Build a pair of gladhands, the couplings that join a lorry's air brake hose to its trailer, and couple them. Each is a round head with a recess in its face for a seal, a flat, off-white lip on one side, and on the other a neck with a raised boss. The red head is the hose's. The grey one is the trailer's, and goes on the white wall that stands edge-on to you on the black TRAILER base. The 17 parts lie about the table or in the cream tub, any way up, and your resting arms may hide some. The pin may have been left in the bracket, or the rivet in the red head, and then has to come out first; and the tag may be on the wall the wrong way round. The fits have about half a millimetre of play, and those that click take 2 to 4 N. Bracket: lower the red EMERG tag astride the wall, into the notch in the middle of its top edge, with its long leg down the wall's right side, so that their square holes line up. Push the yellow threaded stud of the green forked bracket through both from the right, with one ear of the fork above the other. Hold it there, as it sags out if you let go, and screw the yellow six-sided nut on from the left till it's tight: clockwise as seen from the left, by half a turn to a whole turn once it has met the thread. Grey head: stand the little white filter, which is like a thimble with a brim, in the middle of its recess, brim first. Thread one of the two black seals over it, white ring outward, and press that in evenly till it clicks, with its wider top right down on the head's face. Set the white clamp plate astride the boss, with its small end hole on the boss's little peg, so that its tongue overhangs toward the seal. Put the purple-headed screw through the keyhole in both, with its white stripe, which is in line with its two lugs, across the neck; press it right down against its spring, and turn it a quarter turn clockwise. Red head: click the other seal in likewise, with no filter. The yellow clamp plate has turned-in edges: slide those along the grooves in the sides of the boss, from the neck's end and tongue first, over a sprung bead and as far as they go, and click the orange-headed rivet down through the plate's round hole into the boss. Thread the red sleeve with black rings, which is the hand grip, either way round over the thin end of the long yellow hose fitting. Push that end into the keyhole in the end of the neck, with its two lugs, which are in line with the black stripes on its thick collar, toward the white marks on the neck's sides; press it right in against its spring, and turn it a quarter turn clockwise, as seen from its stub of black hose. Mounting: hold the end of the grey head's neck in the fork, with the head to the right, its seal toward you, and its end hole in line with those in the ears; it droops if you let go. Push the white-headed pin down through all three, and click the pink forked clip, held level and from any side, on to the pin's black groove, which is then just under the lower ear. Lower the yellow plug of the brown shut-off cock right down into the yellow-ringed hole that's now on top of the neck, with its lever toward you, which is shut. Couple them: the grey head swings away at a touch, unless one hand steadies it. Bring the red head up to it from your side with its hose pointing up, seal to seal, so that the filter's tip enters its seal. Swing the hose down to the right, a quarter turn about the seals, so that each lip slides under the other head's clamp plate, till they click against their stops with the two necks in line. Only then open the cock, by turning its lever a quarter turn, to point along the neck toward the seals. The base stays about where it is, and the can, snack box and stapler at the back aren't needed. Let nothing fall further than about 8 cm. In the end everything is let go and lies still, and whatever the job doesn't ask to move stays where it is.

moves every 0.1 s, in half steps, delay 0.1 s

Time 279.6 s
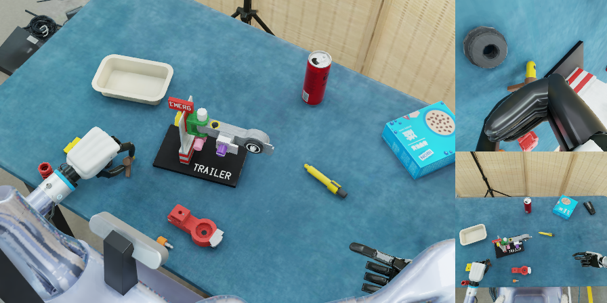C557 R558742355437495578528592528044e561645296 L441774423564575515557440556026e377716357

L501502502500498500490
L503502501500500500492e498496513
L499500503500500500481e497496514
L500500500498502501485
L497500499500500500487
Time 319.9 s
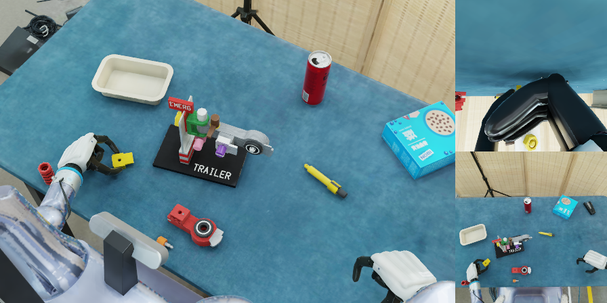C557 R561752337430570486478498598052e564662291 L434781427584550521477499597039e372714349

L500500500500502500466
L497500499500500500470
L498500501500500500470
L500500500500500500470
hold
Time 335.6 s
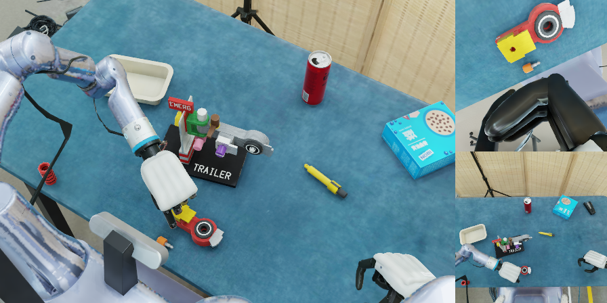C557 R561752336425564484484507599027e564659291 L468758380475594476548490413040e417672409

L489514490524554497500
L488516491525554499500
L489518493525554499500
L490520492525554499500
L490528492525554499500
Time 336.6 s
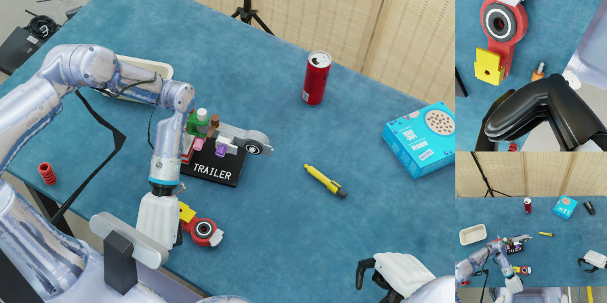C557 R561752336425564484484507599028e564659291 L464771376482594530472524407040e442669400

hold
hold
L499502503
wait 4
L500516500500500500495
L500530500500500500495
L497534499
L497530499
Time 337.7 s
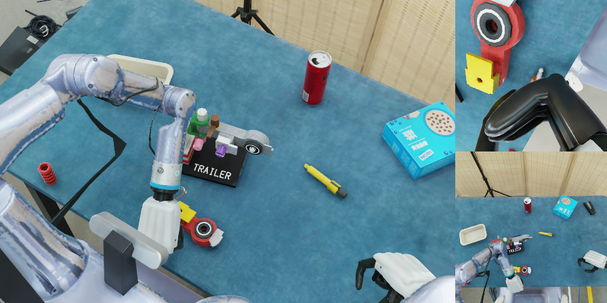C557 R561752336425564484484507599028e564659291 L464776376482594530472525407035e443673399

L497524499
L499520498
L499514498498500501493
L497508499498500501493
L498506501500500500491
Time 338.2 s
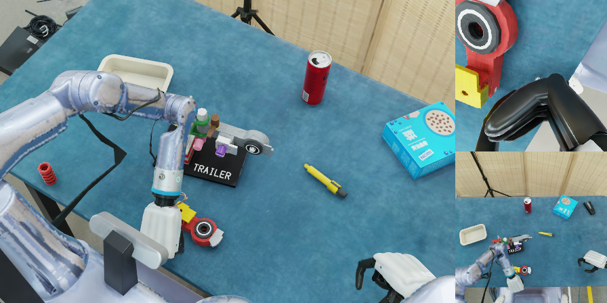C557 R561752336425564484484507599028e564659291 L464781376482594530472524407029e444680396

L498504501500500500493
L500502500500500500481
L499500498500500500484
L499500498500500500487
L500500500500500500487
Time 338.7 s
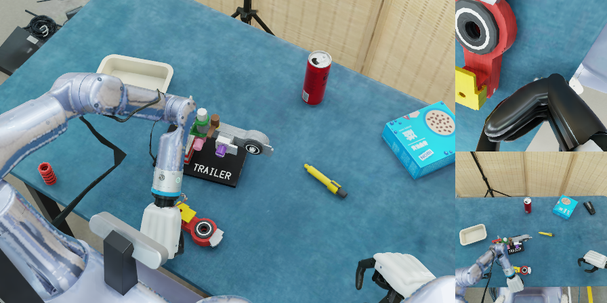C557 R561752336425564484484507599028e564659291 L464782376482594530472524407018e443680396

L498500501500500500487
hold
hold
hold
L500472500
L500444500
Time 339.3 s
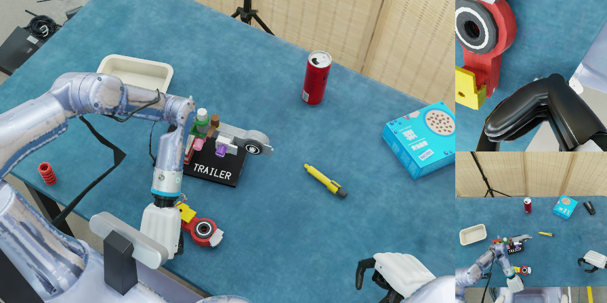C557 R561752336425564484484507599028e564659291 L463781376482594530472524407018e443679397

L517426504500484500490
L529422505499466498490
L547442508501454497490
L558466511499446498490
L569484514499444498490
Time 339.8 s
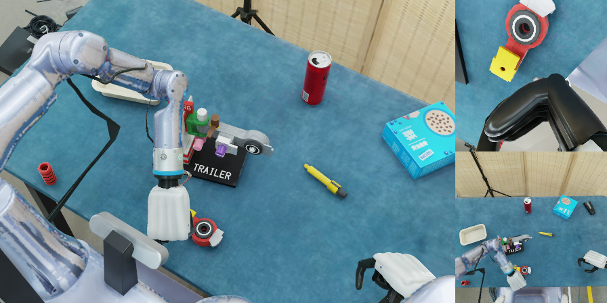C557 R561752336425564484484507599028e564659291 L470766378474593525497525403018e438663403

L572490517501444497490
L578496516501444497490
L579498517501444497490
L580502516501444497490
L579506517499444498490
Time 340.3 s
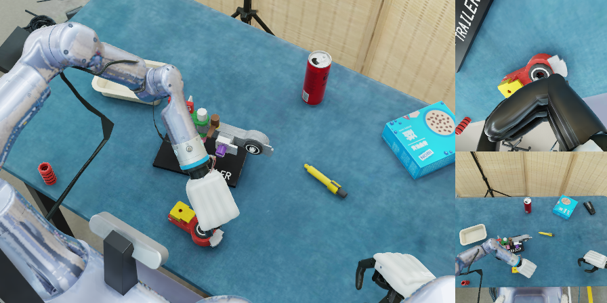C557 R561752336425564484484507599028e564659291 L488764383465593509545525415018e436662404

L579510517499444498490
L577516514500444500490
L571528513500444500490
L566538511501446497490
L540548504499466498490
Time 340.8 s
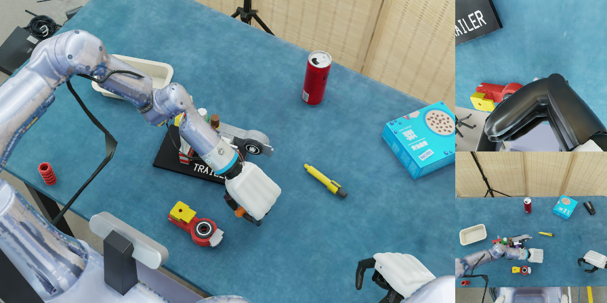C557 R561752336425564484484507599028e564659291 L507769388466594492582525448018e437666403

L518554498498488501490
L509532499
L503510498
hold
hold
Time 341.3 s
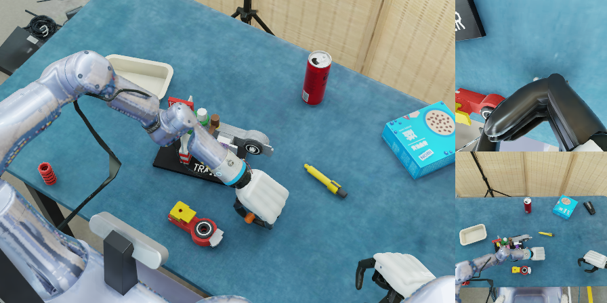C557 R561752336425564484484507599028e564659291 L511777388467594488587525457018e439674401

hold
L501506497
L501512497
L500508500
L500508500
L500512500
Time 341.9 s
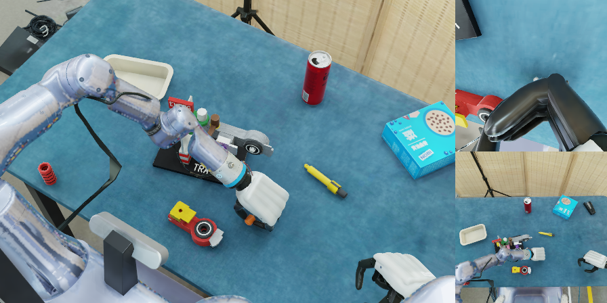C557 R561752336425564484484507599028e564659291 L511779388467594488587525457018e440676400

L499512498
L498510501
L498512501
L498508501
hold
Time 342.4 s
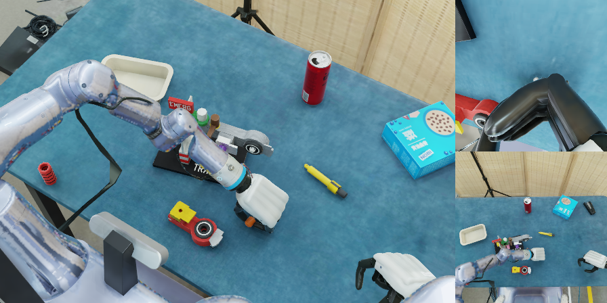C557 R561752336425564484484507599028e564659291 L511781388467594488587525457018e440678399

hold
hold
L500500500500500500514
L500498500500500500506
L500494500500500500520
L502492499500500500518
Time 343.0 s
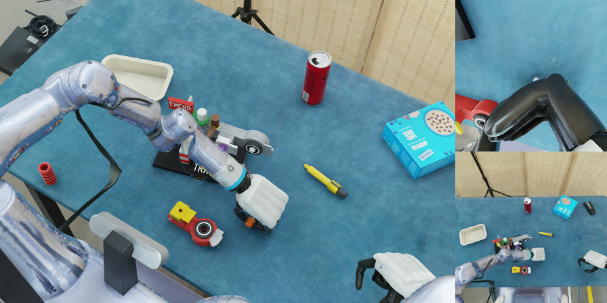C557 R561752336425564484484507599028e564659291 L511781388467594488587525456020e440678399

L503494501500500500510
L503498501500500500505
hold
hold
hold
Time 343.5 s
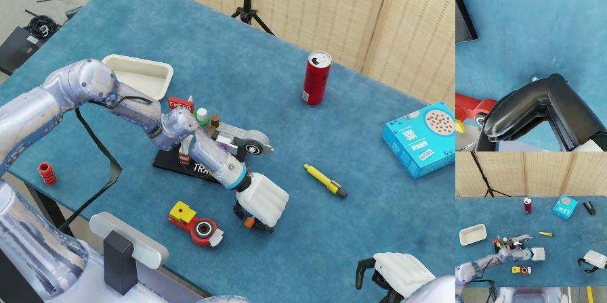C557 R561752336425564484484507599028e564659291 L512781388467594488586525456030e440677400

hold
L502484499
L502468499
L505460504
L505458504
L504474502
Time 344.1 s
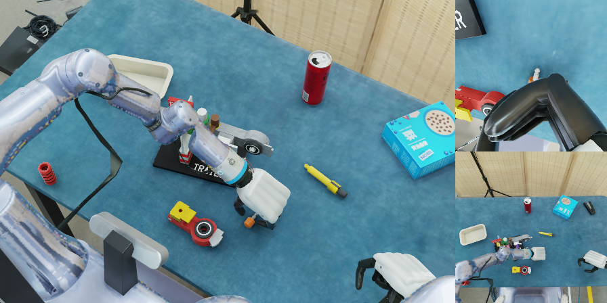C557 R561752336425564484484507599028e564659291 L512775388467593488586525456030e440673401

L501492502
hold
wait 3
L500492500503506486500
L500484500505512474500
L493490497505518462500
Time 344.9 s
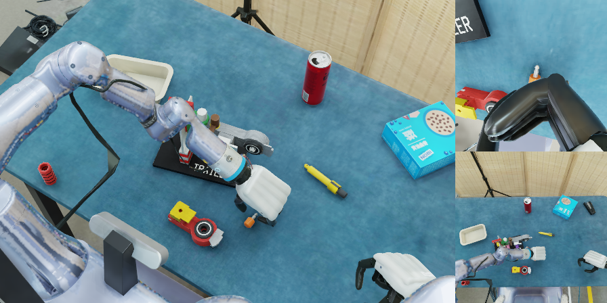C557 R561752336425564484484507599028e564659291 L512772388473596492586520453030e435673403

L492496495506524452500
L491512489502518461496
L496518493500512474500
L500512496499506487500
L501504497
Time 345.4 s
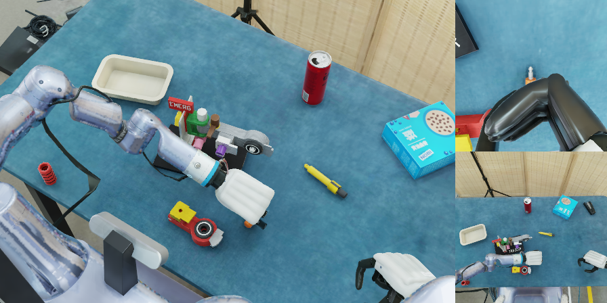C557 R561752336425564484484507599028e564659291 L511773388503600499580497440030e419689403

hold
hold
hold
L500514500499500498500
L500528500497502495500
L499532498494502494500
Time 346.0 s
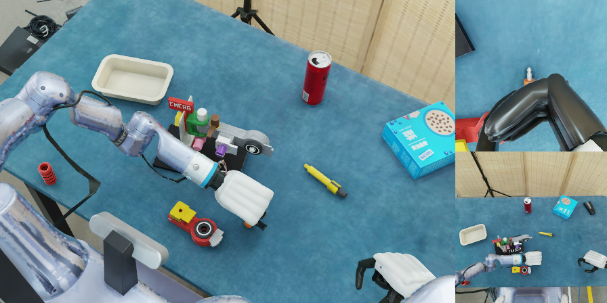C557 R561752336425564484484507599028e564659291 L511775388505600497580494440030e419692402

L499530498495500496500
L499526498
L501520497
L501512497500500500493
L501508497500502500493
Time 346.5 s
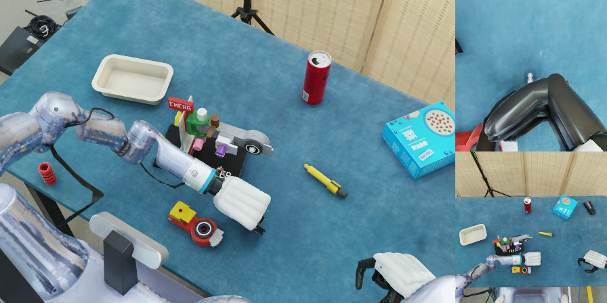C557 R561752336425564484484507599028e564659291 L511781387508600495580491440029e422698397

L500506500500502500491
L500504500500500500493
L499502498500500500483
L499502498500500500486
L501500497500500500489
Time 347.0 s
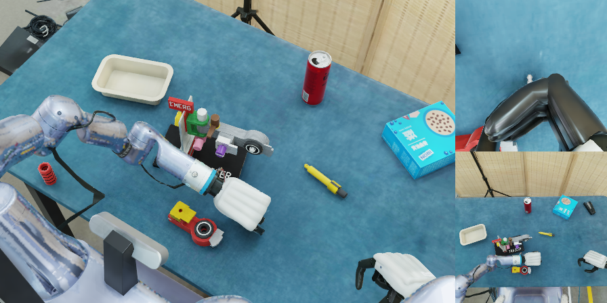C557 R561752336425564484484507599028e564659291 L511782388508600495579490440016e423699396

L501500497500500500489
L499500498500500500489
hold
hold
hold
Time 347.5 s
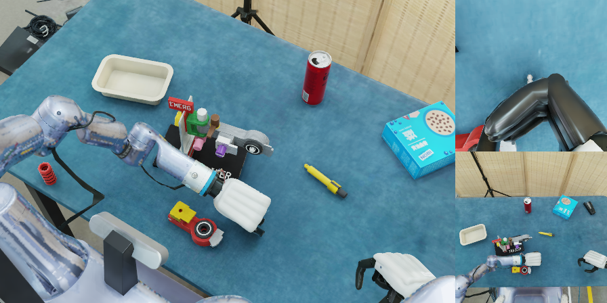C557 R561752336425564484484507599028e564659291 L511782387508600495579490440016e422698396

hold
L500472500
L500442500
L494426501485490498490
L488426503469480496490
L478444506460472496490
L475460506456468494490
